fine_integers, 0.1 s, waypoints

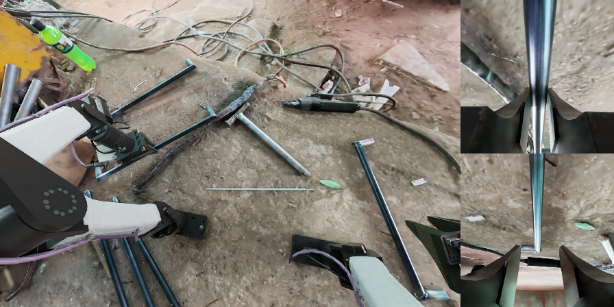R 117 -380 118, 19 8 -98, -34 94 1, 46. L 221 376 31, -3 0 -100, 79 61 -2, 19. Camera 94 6 551, 28 16 -95, 17 -98 -11
11676,-38047,11815,-5057,28999,682,4619,22098,37631,3114,-13783,-27924,199,1871

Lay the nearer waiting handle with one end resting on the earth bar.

11728,-37971,11815,-5115,29086,688,4634,22224,37496,2178,-14199,-28118,353,0
